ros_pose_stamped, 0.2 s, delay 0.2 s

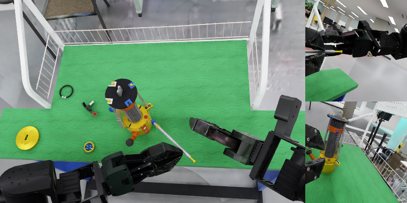R 391 -166 195, 50 77 -39, 16 -53 -83, 19. L 311 -133 211, 43 -89 -14, -47 -9 -88, 7. Camera 160 -200 874, 38 19 -91, 10 -98 -16
right_pose: {position: {x: 0.3915, y: -0.1657, z: 0.1955}, orientation: {x: -0.833, y: 0.057, z: -0.265, w: 0.483}}
right_gripper: {position: 0.0191}
left_pose: {position: {x: 0.3110, y: -0.1333, z: 0.2112}, orientation: {x: 0.335, y: -0.676, z: 0.656, w: 0.010}}
left_gripper: {position: 0.0066}

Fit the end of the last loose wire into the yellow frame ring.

right_pose: {position: {x: 0.3916, y: -0.1657, z: 0.1955}, orientation: {x: -0.833, y: 0.057, z: -0.265, w: 0.483}}
right_gripper: {position: 0.0197}
left_pose: {position: {x: 0.3214, y: -0.1510, z: 0.1987}, orientation: {x: 0.257, y: -0.682, z: 0.684, w: -0.030}}
left_gripper: {position: 0.0000}
